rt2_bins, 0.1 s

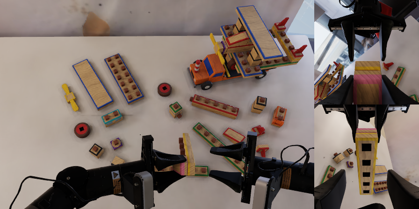R 181 -84 255, 27 93 -26, 69 1 72, 51. L 171 -1 264, 23 -95 -21, -68 0 -73, 31. Camera 10 47 845, 48 0 -88, -1 -100 0

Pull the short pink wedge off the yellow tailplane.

0 130 135 126 128 128 130 127 128 128 128 128 128 128 255
